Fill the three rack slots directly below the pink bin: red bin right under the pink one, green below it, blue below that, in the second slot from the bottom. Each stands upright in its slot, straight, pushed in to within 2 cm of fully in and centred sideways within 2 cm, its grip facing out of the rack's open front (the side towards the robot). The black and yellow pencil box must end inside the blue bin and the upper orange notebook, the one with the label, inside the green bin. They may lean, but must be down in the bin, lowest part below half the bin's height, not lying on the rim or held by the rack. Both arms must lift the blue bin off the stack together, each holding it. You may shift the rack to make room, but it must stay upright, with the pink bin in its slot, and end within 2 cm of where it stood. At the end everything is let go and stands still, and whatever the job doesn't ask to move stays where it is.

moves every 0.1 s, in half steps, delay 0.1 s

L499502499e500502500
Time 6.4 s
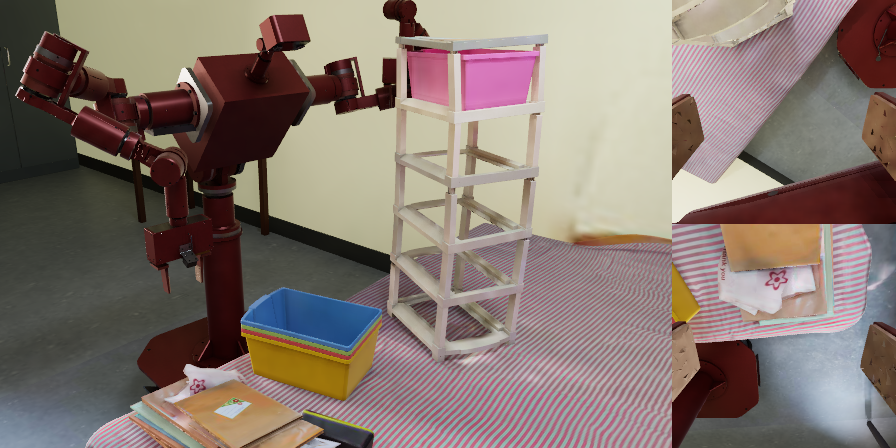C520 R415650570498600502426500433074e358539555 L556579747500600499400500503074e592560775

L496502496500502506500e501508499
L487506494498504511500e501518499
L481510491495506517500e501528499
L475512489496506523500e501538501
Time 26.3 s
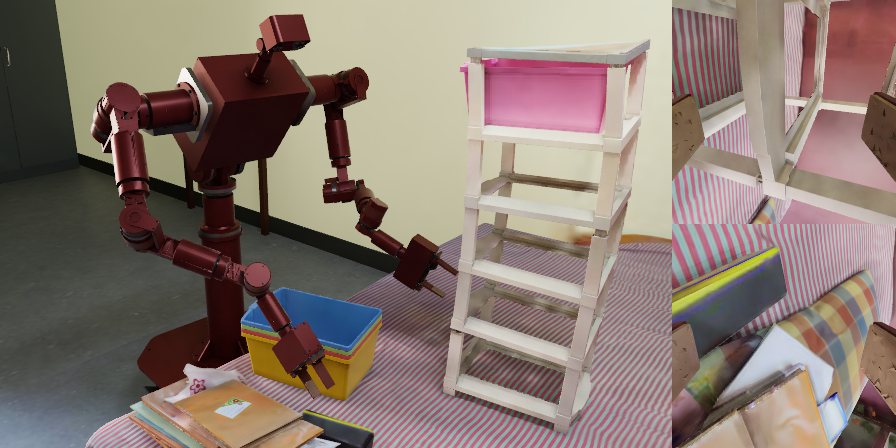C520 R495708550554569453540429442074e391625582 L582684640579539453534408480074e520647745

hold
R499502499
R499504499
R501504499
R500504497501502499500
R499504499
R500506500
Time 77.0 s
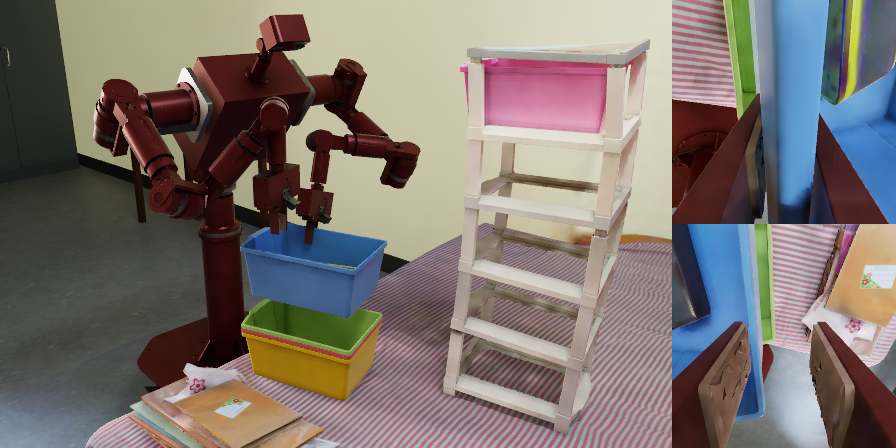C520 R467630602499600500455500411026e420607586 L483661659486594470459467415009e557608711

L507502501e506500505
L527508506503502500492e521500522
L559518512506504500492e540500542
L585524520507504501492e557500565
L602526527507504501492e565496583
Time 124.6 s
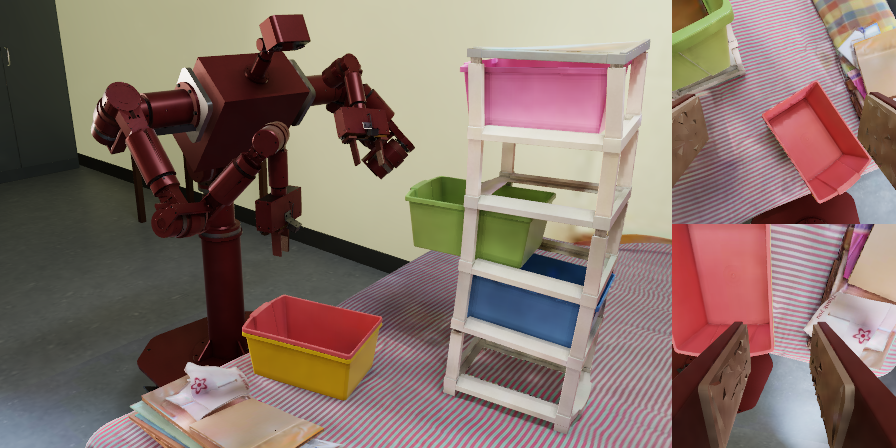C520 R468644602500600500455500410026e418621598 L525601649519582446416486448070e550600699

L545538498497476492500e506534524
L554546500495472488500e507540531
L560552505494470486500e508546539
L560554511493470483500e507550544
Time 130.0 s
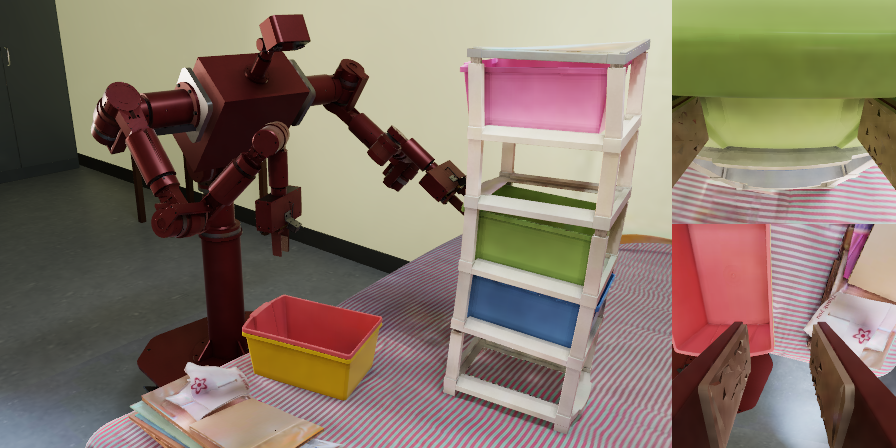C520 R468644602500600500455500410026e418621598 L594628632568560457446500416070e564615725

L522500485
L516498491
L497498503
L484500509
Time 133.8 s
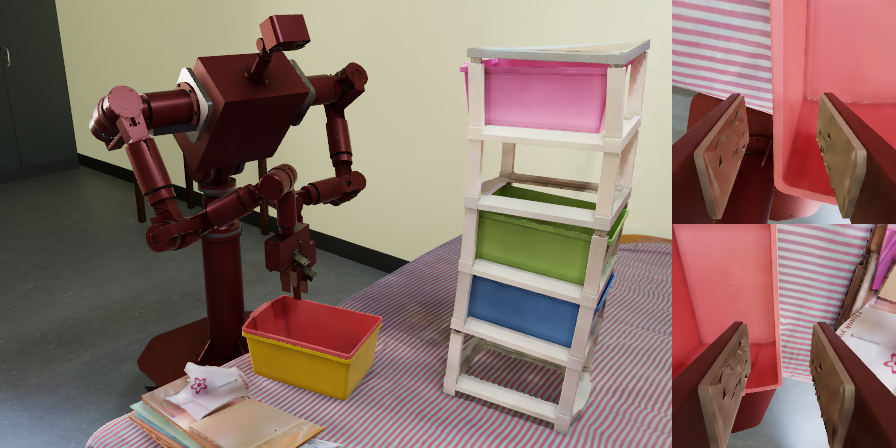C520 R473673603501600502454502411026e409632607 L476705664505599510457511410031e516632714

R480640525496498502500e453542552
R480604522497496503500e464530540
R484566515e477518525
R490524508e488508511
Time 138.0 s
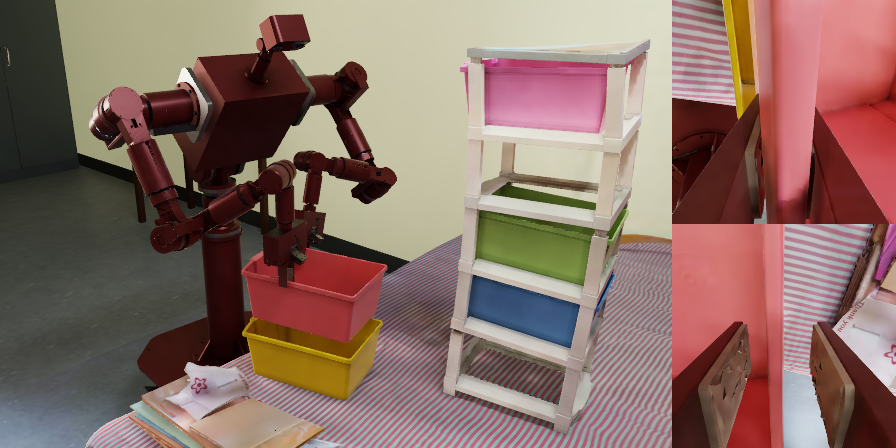C520 R470667607499600500456500410026e411632610 L477677661485594470459467415009e540633725

R498470496 L497486500
R500472497 L499486499
R500472497e506486478 L500486500
R498474496e504486477 L500486500
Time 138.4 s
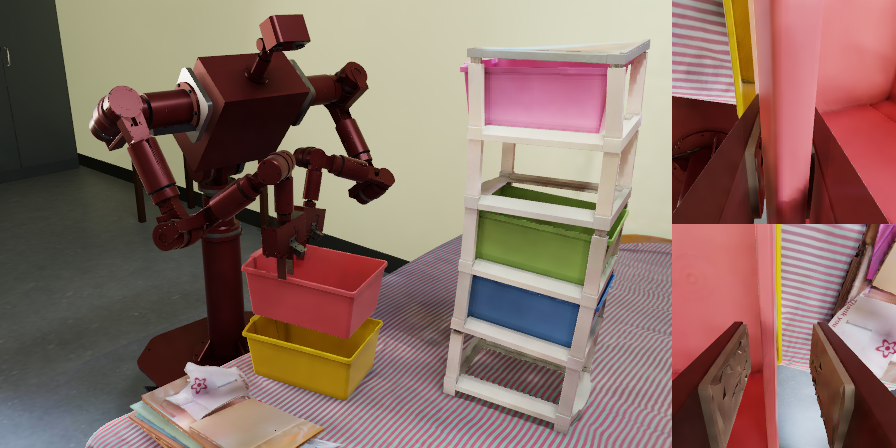C520 R470661607499600501456500410026e414630608 L477674662485594470459467415009e539633725

R498484496 L500490500
R492452482 L500474500e486504495
R484414467 L501454499e481500485
R492442476 L497468497
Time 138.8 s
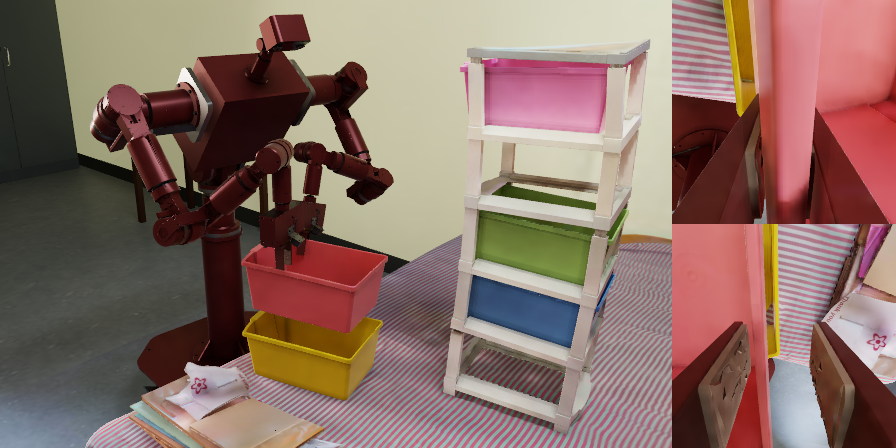C520 R469652604499600501456500410026e416626604 L477669662485594470459467415009e538633724

R500486494 L497490497
hold
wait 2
L507496501e504498501
L527486500503498500492e514492496
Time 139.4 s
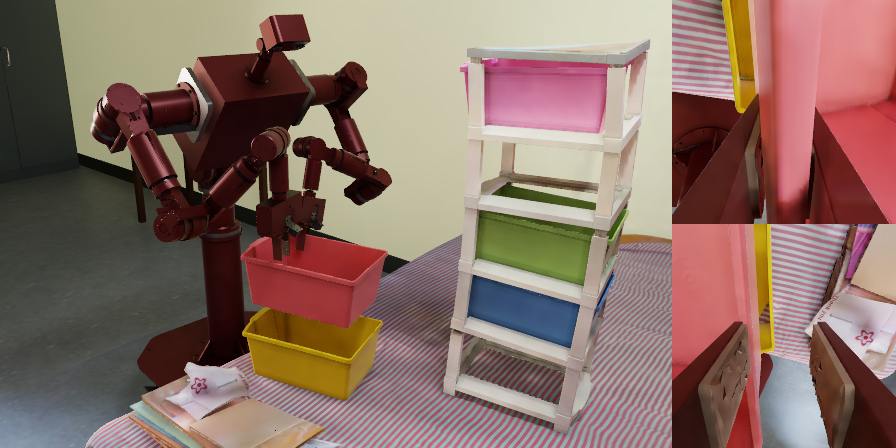C520 R468647602500600500456500410026e418623602 L477666661485594470459467415009e537632722

L551474500507496498492e529480489
L571460502511498497492e540468482
L584442503511500497492e548460479
L591426506510500498492e557452479
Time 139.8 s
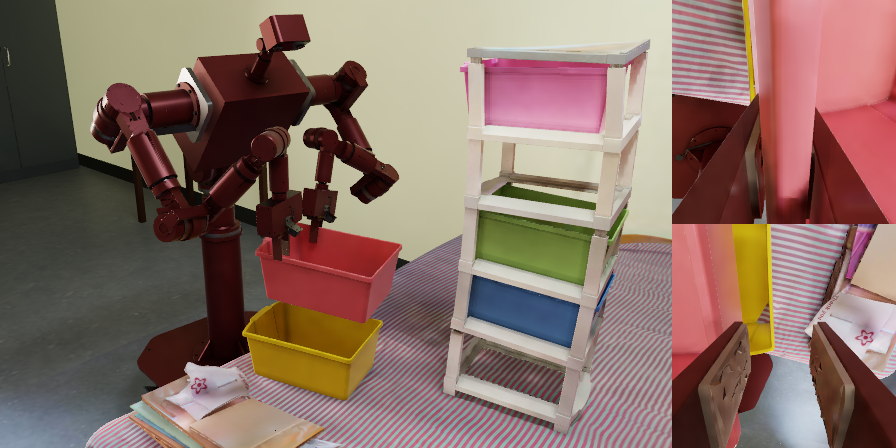C520 R468647602500600500456500410026e418623602 L489659662487596476460472413009e543628720

L590414516511504499492e560446481
L586404524508508500492e559440483
L582396528504510501492e557438484
L574394534503512500492e552438487
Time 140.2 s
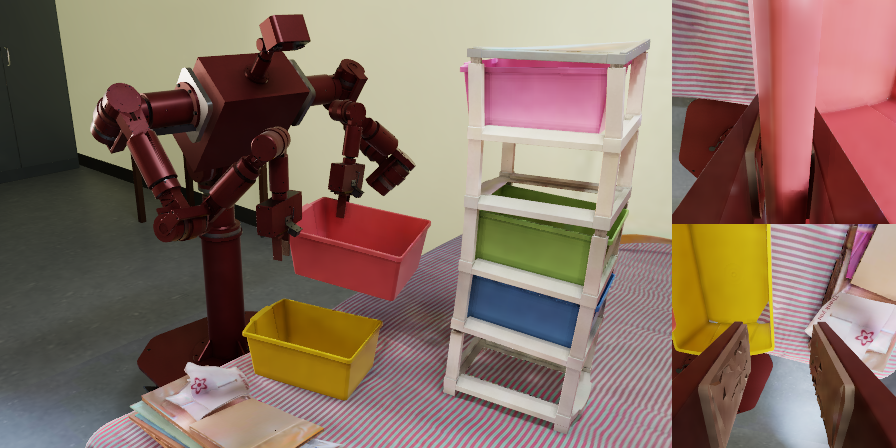C520 R468647602500600500456500410026e418623602 L508640666486598483457479412009e555616716

L562402539501516499492e545440489
L554410535497516497492e539444492
L544426532497514497492e531452496
L530448527498512496492e521466497
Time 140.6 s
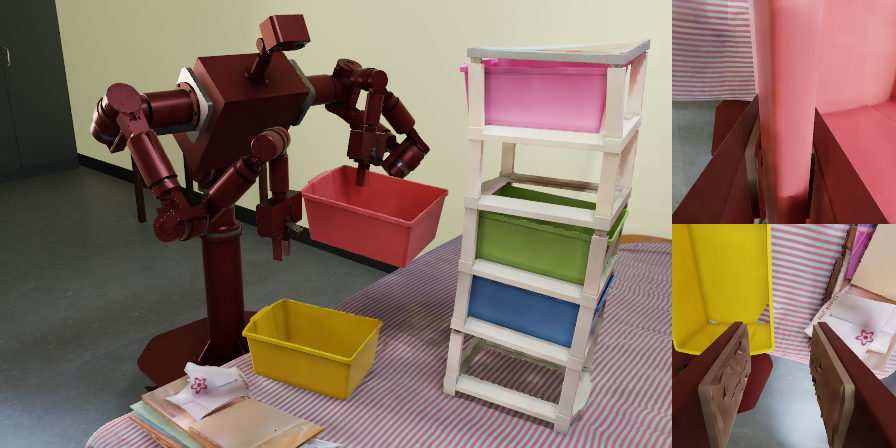C520 R468647602500600500456500410026e418623602 L521620674485598485447479418009e564605714

L518468516499508499492e513478498
L507490507e504494501
hold
hold
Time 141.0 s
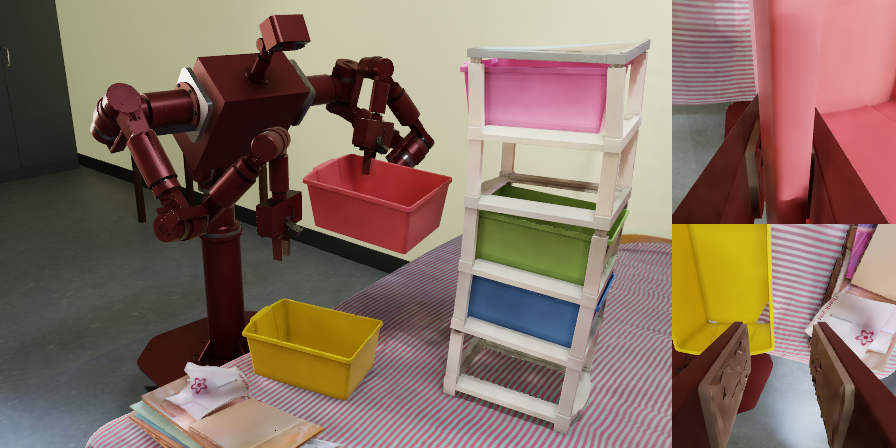C520 R468647602500600500456500410026e418623602 L524615677485598485443479420009e568600714

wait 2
L517484505499498499492e513486506
L556442521496494502492e545452524
L591394542490490502492e575416548
L600366560485490502492e583398566
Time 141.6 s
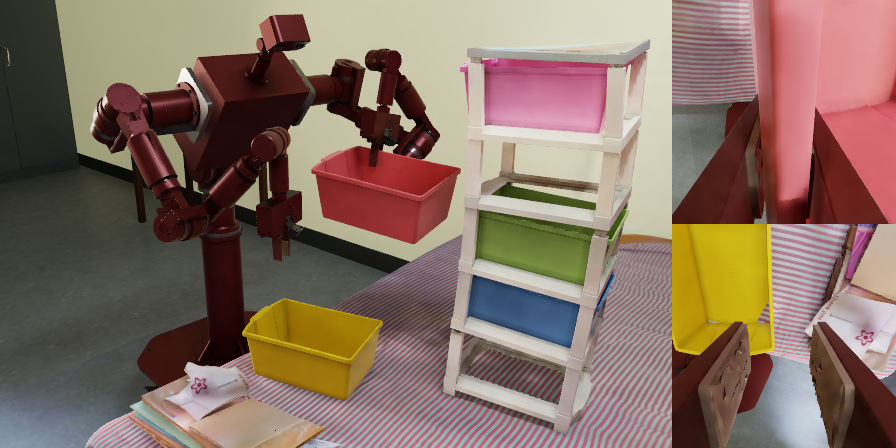C520 R468647602500600500456500410026e418623602 L535603681485597481446476419009e575592719

L580372567483494504492e567406569
L548412551486498504492e541438550
L518464522492500500492e515474522
L503492503
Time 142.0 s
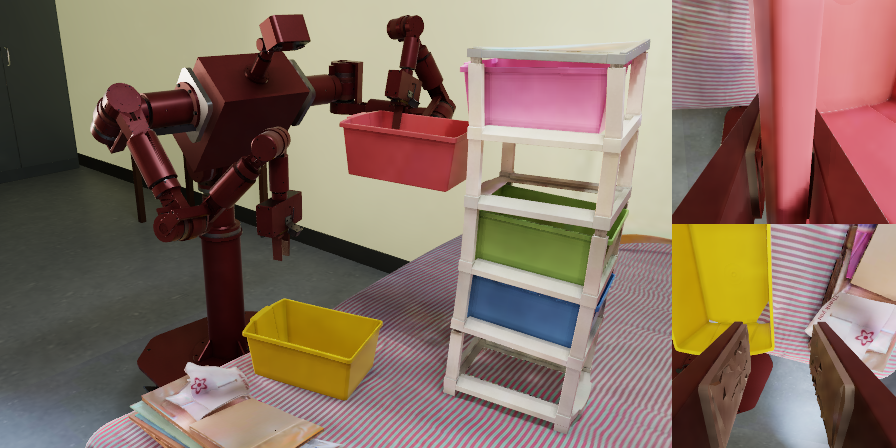C520 R468647602500600500456500410026e418623602 L546585691484595472449468420009e585579729

hold
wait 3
L510508495
L516514491501500499492
L519510488e508496524
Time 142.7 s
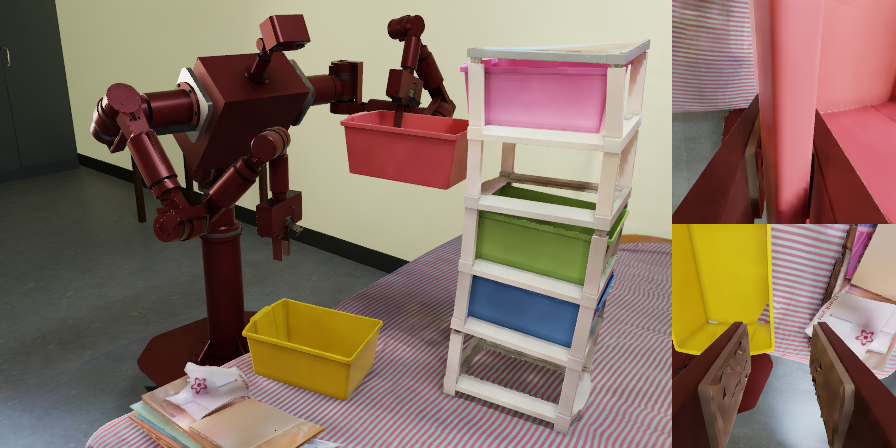C520 R468647602500600500456500410026e418623602 L548586690484595472449468421009e585579730

L519502488e513488530
L521500489
L516500491
L511496494
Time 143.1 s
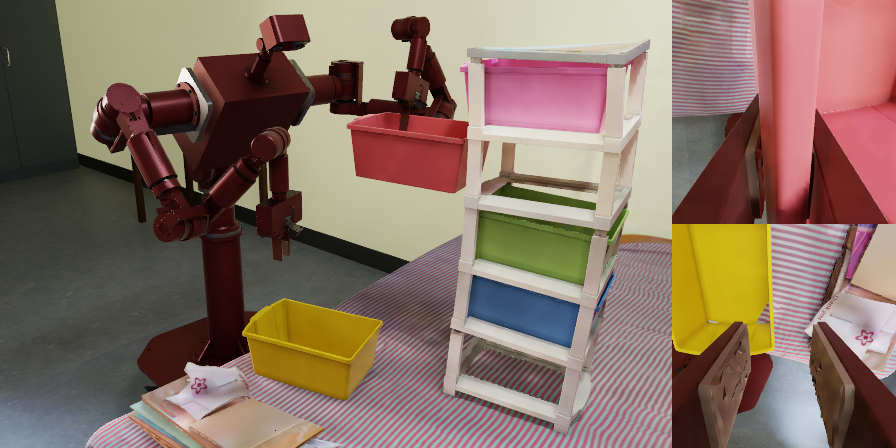C520 R468647602500600500456500410026e418623602 L551586688485595472448468421009e587578734

L508490494e508478515
L508492494e510480519
L511498494
L511500494
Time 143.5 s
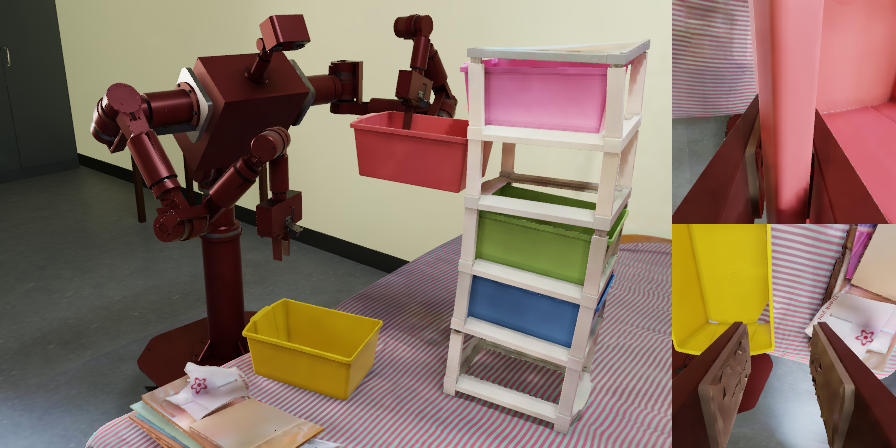C520 R468647602500600500456500410026e418623602 L553585686485595472448468420009e588576736

L510502495
L508502494
L508500494e505490512
L507500495e506490514
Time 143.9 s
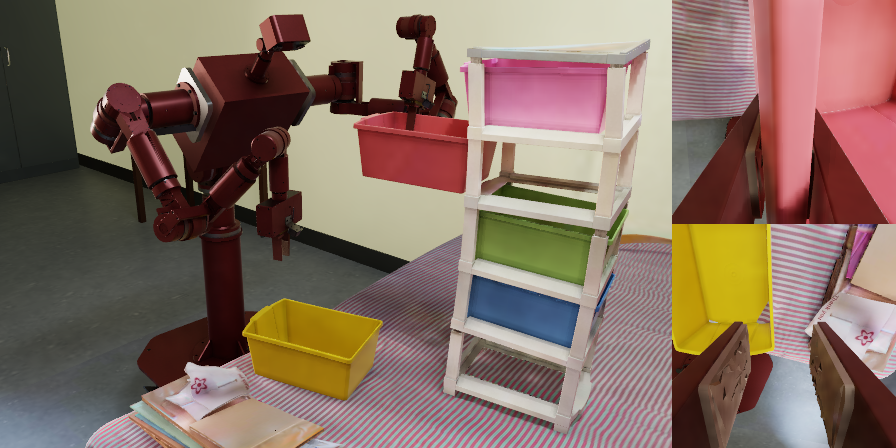C520 R468647602500600500456500410026e418623602 L555585685485595472448468421009e588576736

L507500498
L505500497
L505500497
L503500497
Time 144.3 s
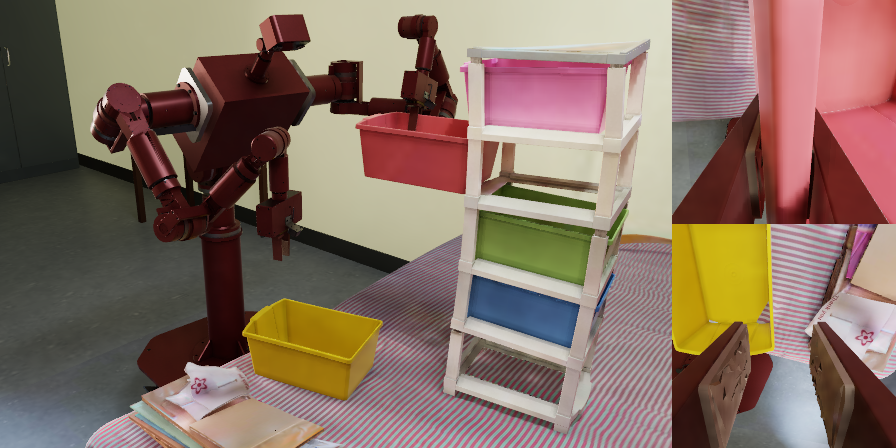C520 R468647602500600500456500410026e418623602 L556585684485595472448468420009e588575738

L503500497
L504500498
L504500498
L505500497
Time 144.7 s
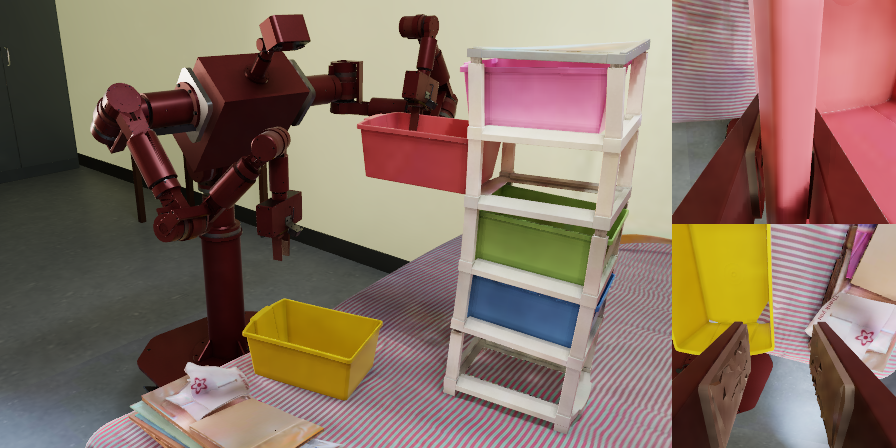C520 R468647602500600500456500410026e418623602 L557585684485595472449468420009e588575738

L505500497
L503502497e503494508
L503502497e503494508
L504500498
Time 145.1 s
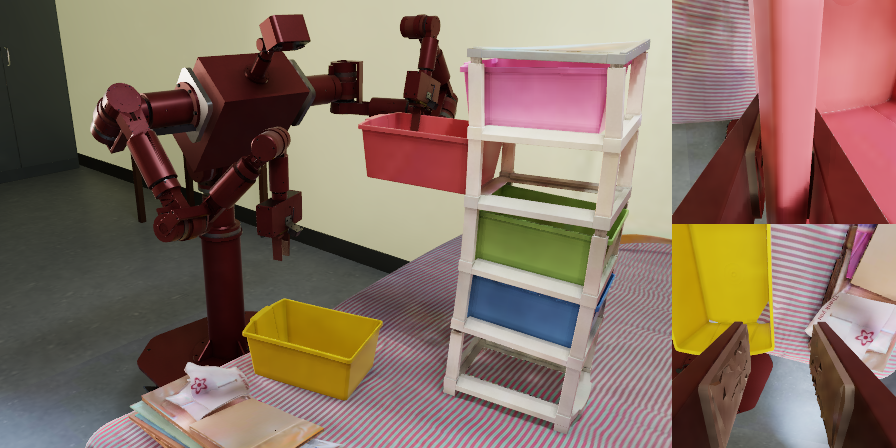C520 R468647602500600500456500410026e418623602 L558585683485595472448468420009e589575738

hold
L500496500
hold
hold
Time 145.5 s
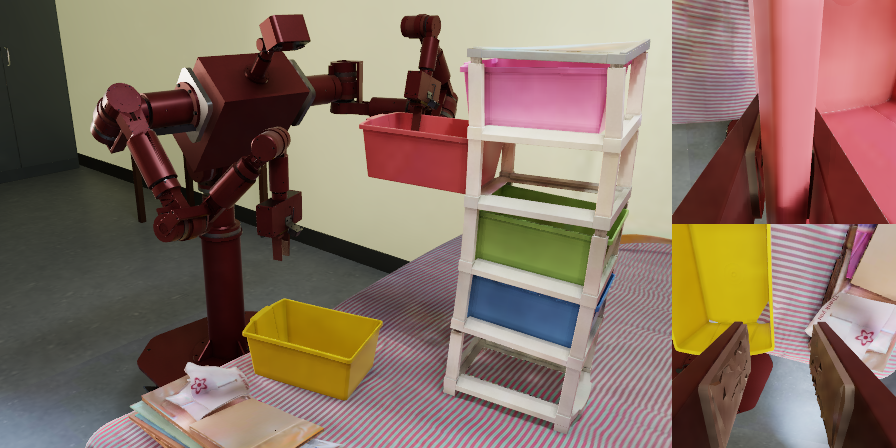C520 R468647602500600500456500410026e418623602 L559585683485595472449468420009e589574738

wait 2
L511502494
L521502489500498497492
L523502486
L525502485
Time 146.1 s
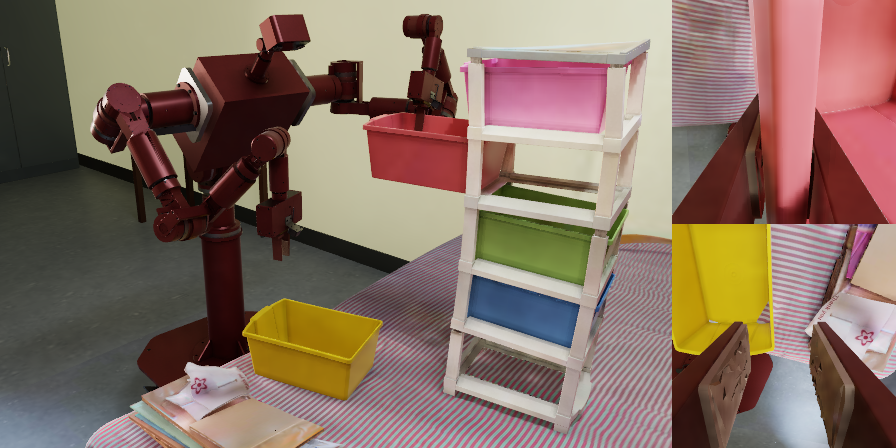C520 R468647602500600500456500410026e418623602 L561585682486595472449469420009e589574738

L525502485
L522502485
L522504485
L523504486
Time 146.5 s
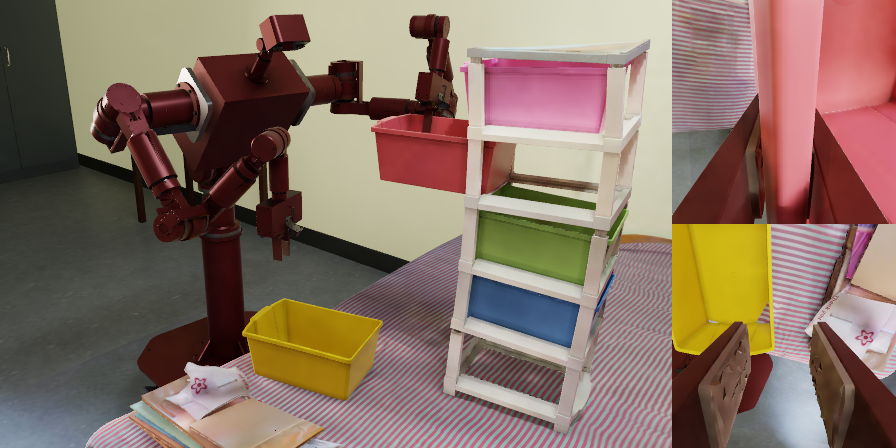C520 R468647602500600500456500410026e418623602 L566585678486595472449469420009e588574738

L515502492499500499492
L515500489
L521500486
L525500485
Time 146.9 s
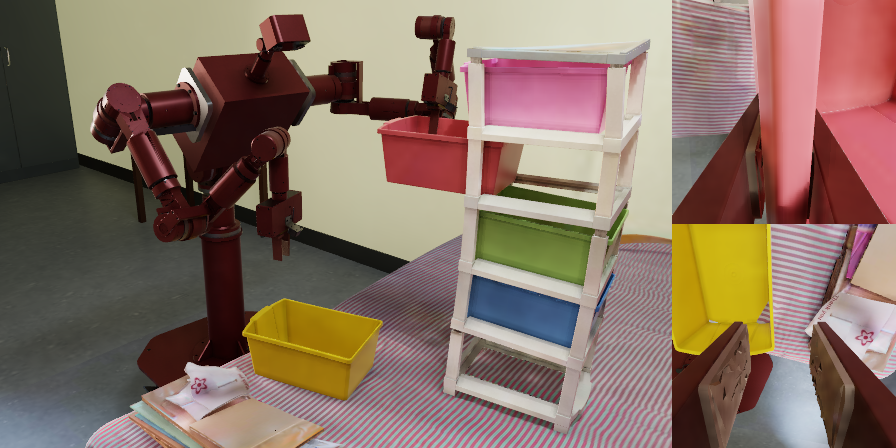C520 R468647602500600500456500410026e418623602 L571586676487595471448469420009e588574738

L525500485
L522500485
L522500485
L522500485
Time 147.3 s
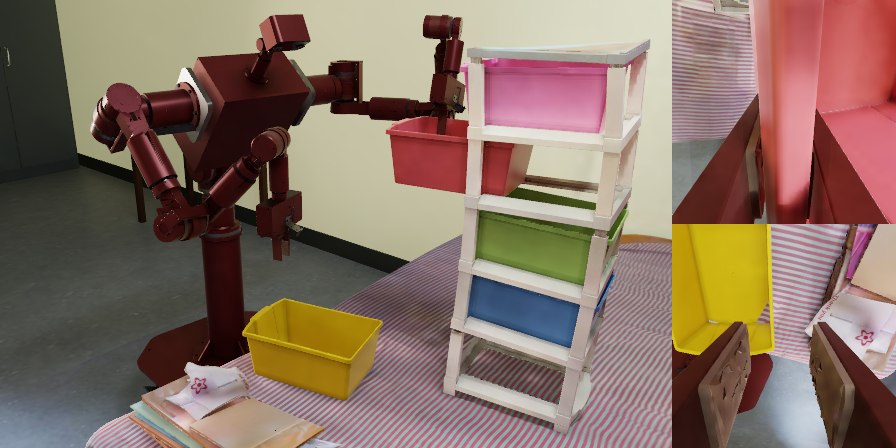C520 R468647602500600500456500410026e418623602 L576586672486595471448468420009e588573737

L525498485
L514498491
L514500491
L521500486
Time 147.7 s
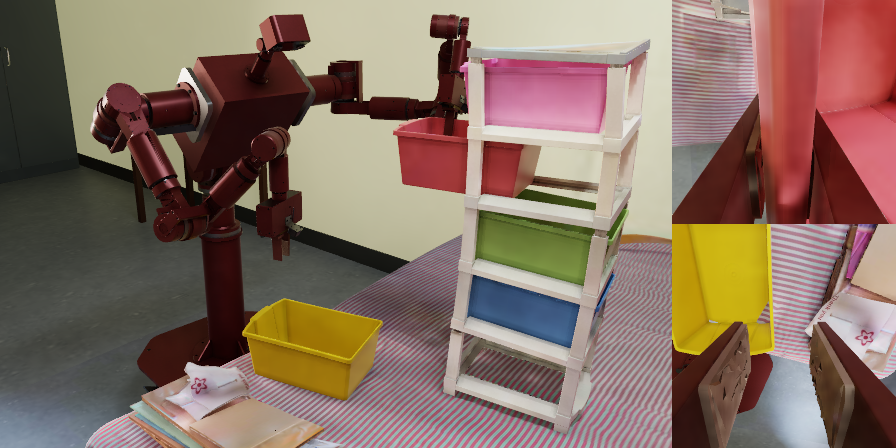C520 R468647602500600500456500410026e418623602 L580586670486595471448468420009e588571736

L525500485
L522500485
L522498485
L523498483
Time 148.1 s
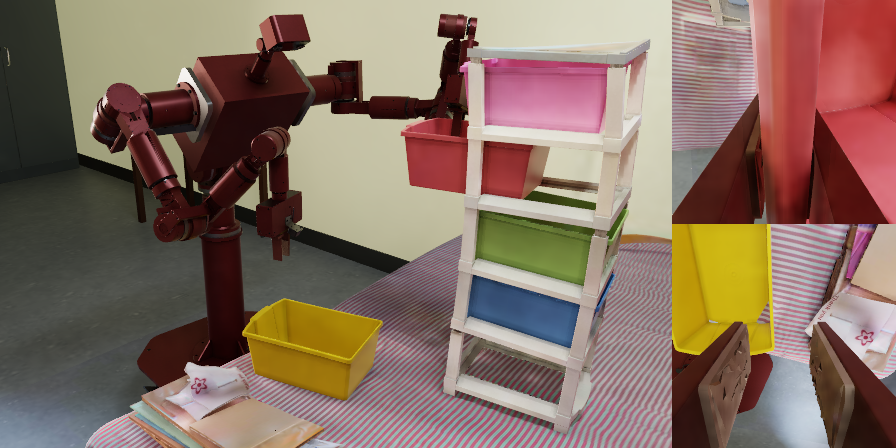C520 R468647602500600500456500410026e418623602 L584586667486595471449468420009e587570734

L521500486
L519500488
L522500485
L523498483
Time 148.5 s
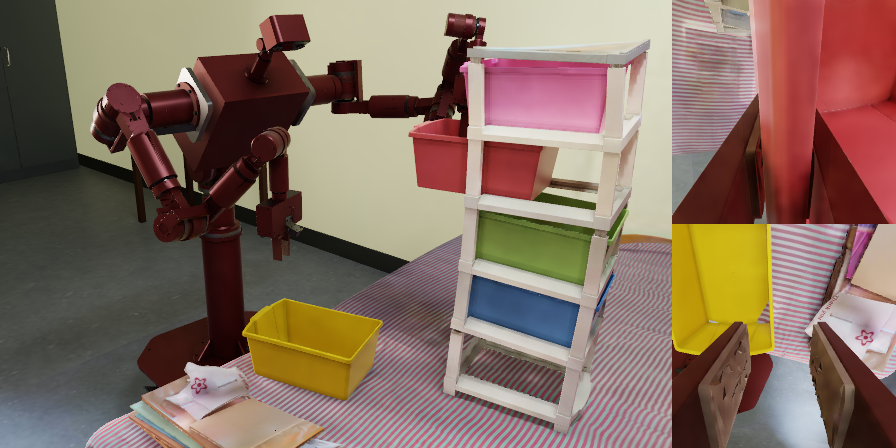C520 R468647602500600500456500410026e418623602 L589586664486595471449468420009e587568733

L522498485
L523498486
L525500485
L518500486
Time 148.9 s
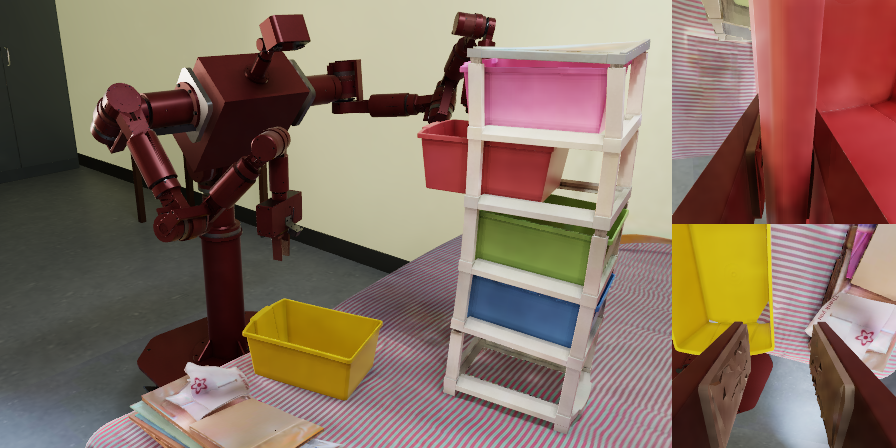C520 R468647602500600500456500410026e418623602 L594586661486595471449468420009e586565731

L508500494500498500522
L501500499500498500522
L500500500500500500508
hold
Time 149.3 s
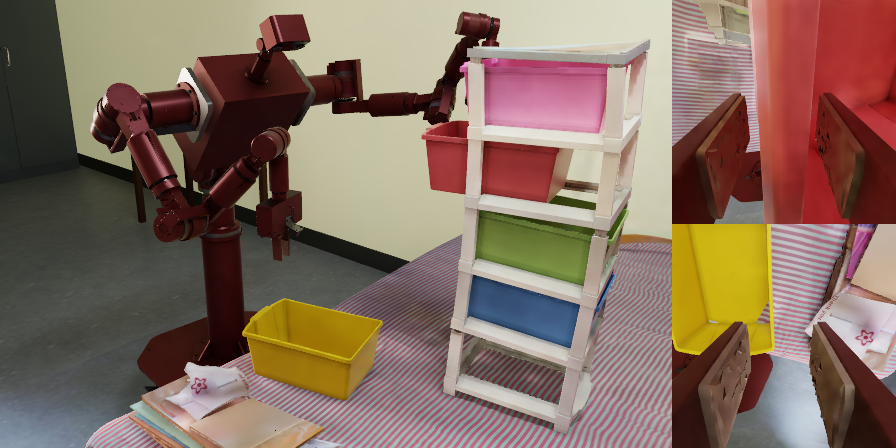C520 R468647602500600500456500410026e418623602 L596586660486595471449468420030e586563730

hold
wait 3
L497454519500500500515
L492410539500500500515
L472408540499500499529
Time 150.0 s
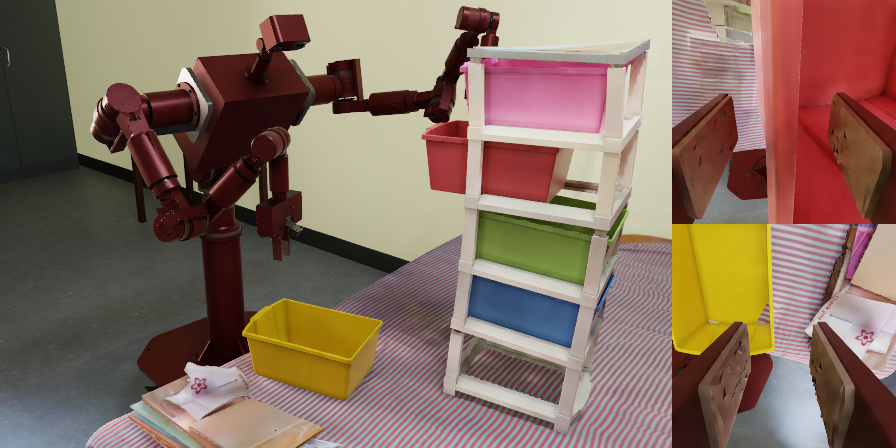C520 R468647602500600500456500410026e418623602 L595579662487595471449469420043e586560730

L452420535500500500525
L469456520500500500505
L492486506
hold
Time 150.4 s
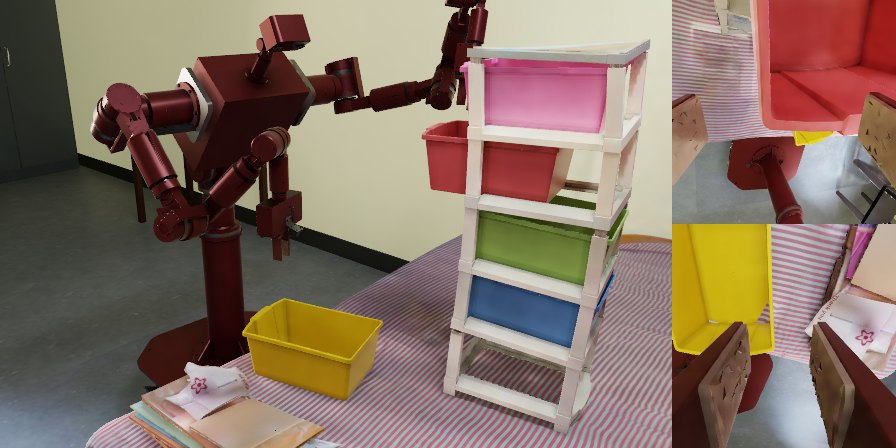C520 R468647602500600500456500410026e418623602 L589566668487595471449468420070e585552731

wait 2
L504488514505504486500e497488497
L509456543513512453500e490466493
L512426562516514431500e484452491
L508432551513508444500e485458492
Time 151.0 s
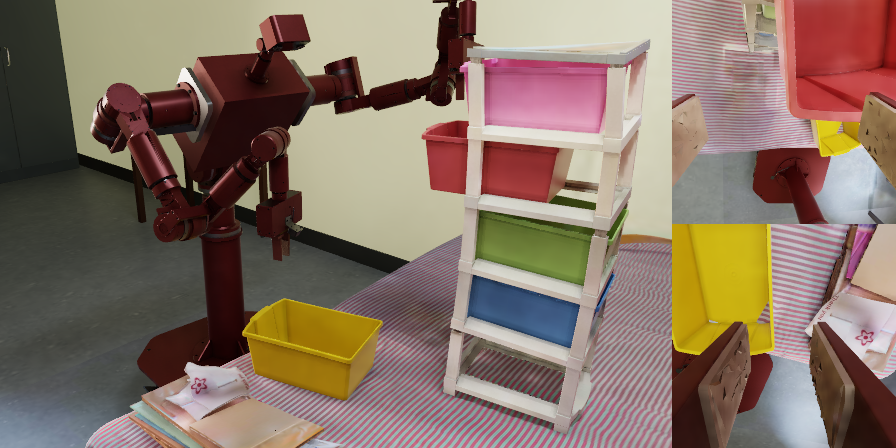C520 R468647602500600500456500410026e418623602 L590560674507597477440486422070e584549730

L504468522506502476500e493480496
L502494504
hold
hold
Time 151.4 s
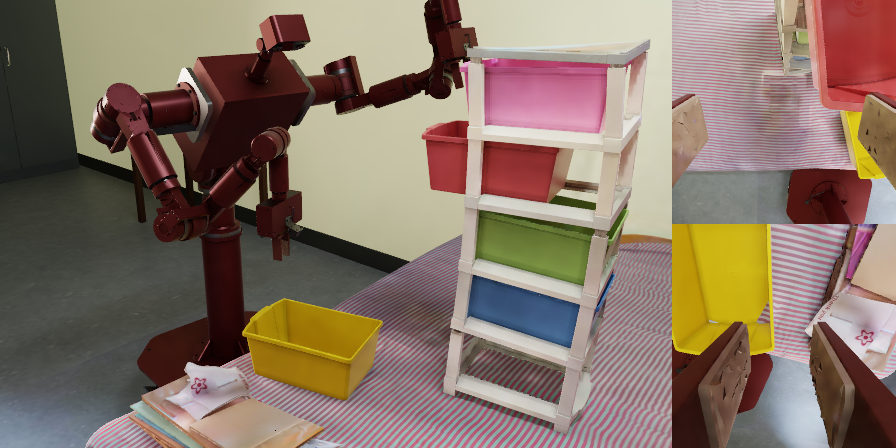C520 R468647602500600500456500410026e418623602 L591554679524595480437500423070e582544729

hold
L501498484497496492500e497498495
L501490442487486472500e487496478
L491480393475478450500e475492459
L471470361461482438500e466490448
L447464356456496439500e465494447
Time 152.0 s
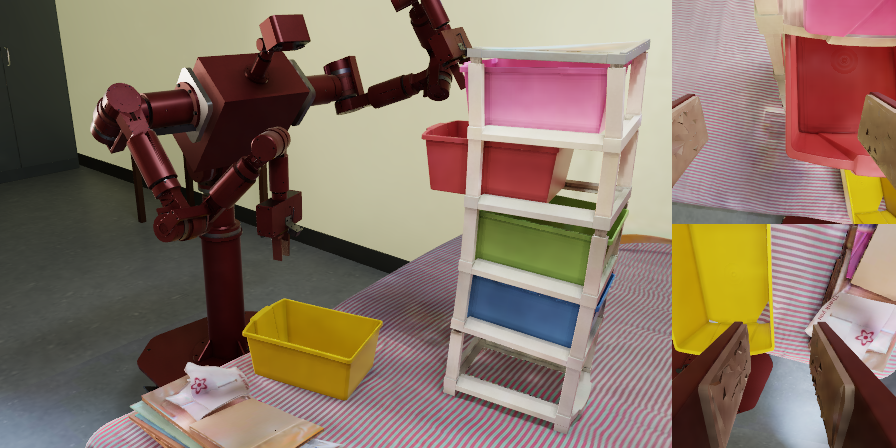C520 R468647602500600500456500410026e418623602 L590550663550582472447504415070e579543724

L432470375462508450500e466496454
L446482419476510470500e477496469
L474494469491506489500e491498489
L496498496
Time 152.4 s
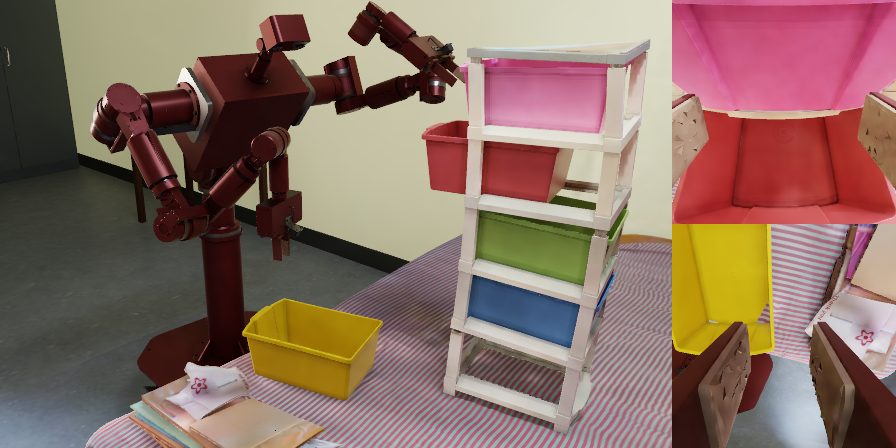C520 R468647602500600500456500410026e418623602 L579545641570555454445500417070e573542715

hold
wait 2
L510500492
L521498486
L523498486
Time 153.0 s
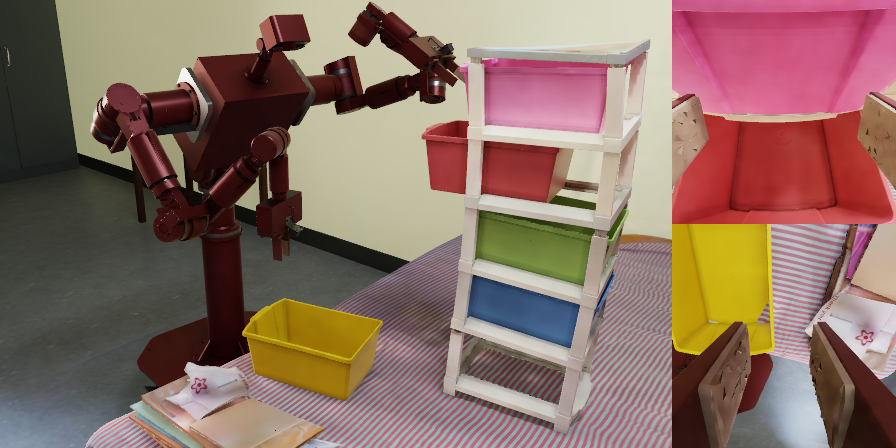C520 R468647602500600500456500410026e418623602 L581545639570555454445500417070e574542716

L523498486
L523498486
L523498486
L522498485
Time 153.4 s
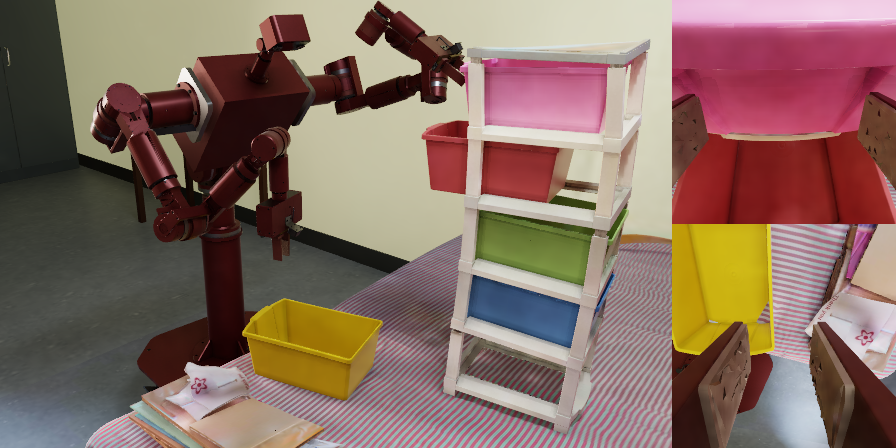C520 R468647602500600500456500410026e418623602 L585544637570555454445500417070e574542716

L522498485
L523498486
L523500486
L523500486
